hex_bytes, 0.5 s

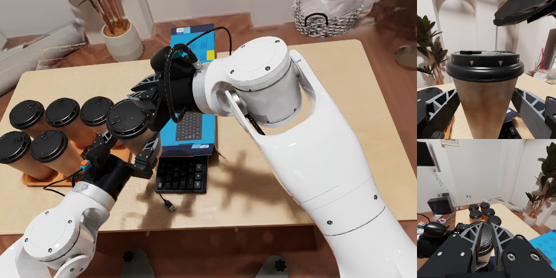R -179 387 340, -88 34 33, 35 0 94, 17. L -207 492 338, 34 14 93, 94 1 -34, 75. Camera 703, -11 84 52, 99 13 0

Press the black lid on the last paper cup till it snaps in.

8377FF7A18008047F80006BE55B7749537F37C6385
